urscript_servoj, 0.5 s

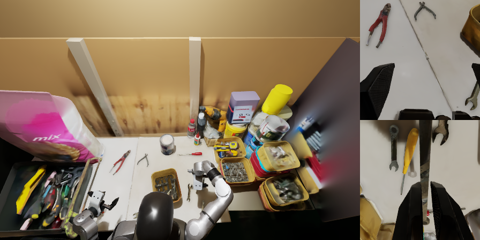R joints -102 -65 99 15 -18 -54 52, 298 -173 130, 12 -2 -99, 4 100 -1, 8. L joints 23 39 73 -46 -19 72 -79, 160 291 187, 76 -27 -59, -31 -95 4, 82. Camera -50 -61 1051, 66 0 -75, 3 -100 2
servoj([-1.7767, -1.1288, 1.7272, 0.2552, -0.3064, -0.9350, 0.9102]) # right
rq_move(230) # right
servoj([0.3958, 0.6759, 1.2798, -0.8022, -0.3252, 1.2483, -1.3831]) # left
rq_move(0) # left

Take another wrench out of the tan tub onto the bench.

servoj([-1.6796, -1.2142, 1.7294, 0.3975, -0.4875, -0.9750, 0.7124]) # right
rq_move(255) # right
